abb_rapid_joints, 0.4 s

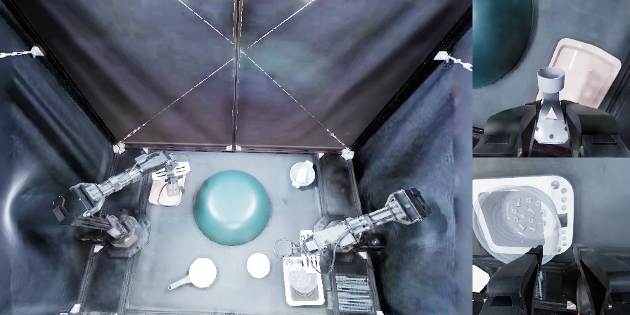R joints 20 -28 44 8 70 18, -102 -282 134, -14 1 -99, 99 1 -14, 33. L joints 44 -9 27 0 71 117, 214 255 139, 1 0 -100, -28 96 0, 22. Camera -213 4 1236, 44 -1 -90, 2 -100 2
T_ROB_R: MoveAbsJ [19.8,-28.4,44.4,7.7,69.9,17.6], vmax, fine, tool0;
T_ROB_R: g_MoveTo 32.6;
T_ROB_L: MoveAbsJ [44.2,-8.7,26.9,0.3,70.6,116.9], vmax, fine, tool0;
T_ROB_L: g_MoveTo 21.6;

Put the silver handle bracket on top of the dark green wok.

T_ROB_R: MoveAbsJ [20.9,-26.3,45.9,7.9,66.8,18.4], vmax, fine, tool0;
T_ROB_R: g_MoveTo 32.0;
T_ROB_L: MoveAbsJ [30.1,5.7,2.9,0.4,79.8,119.3], vmax, fine, tool0;
T_ROB_L: g_MoveTo 0.0;
